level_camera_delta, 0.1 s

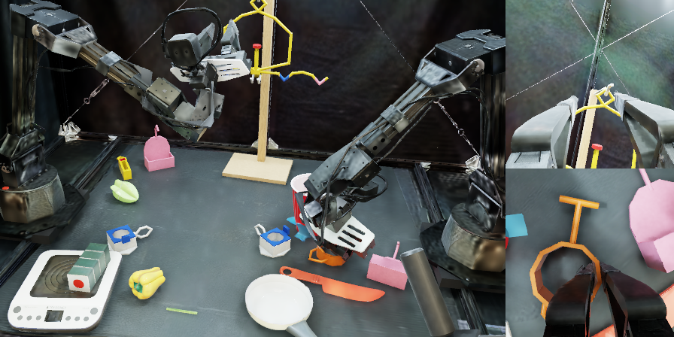R 206 599 754, 38 86 33, 67 0 -75, 4. L -53 195 934, 14 -66 74, 89 -24 -38, 36. Camera 618, 2 47 88, 100 -4 0

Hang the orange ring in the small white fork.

R500500500500500500496 L500500500500500500501
